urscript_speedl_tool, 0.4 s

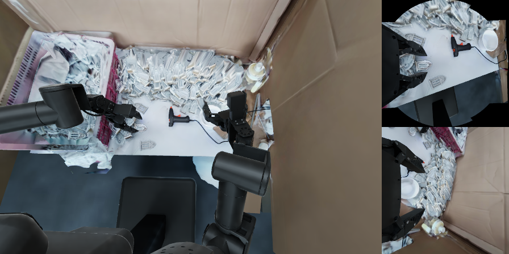R 119 589 269, -16 58 80, 98 -2 21, 108. L -253 748 213, 37 93 -8, -20 0 -98, 57. Camera 802, 0 97 26, 100 0 0

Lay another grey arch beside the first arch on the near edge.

speedl(in_tool([0.000, 0.000, 0.000, 0.00, 0.00, 0.00]), a=5) # right
rq_move(0) # right
speedl(in_tool([-0.016, -0.011, 0.007, 0.00, 0.00, 0.00]), a=5) # left
rq_move(117) # left
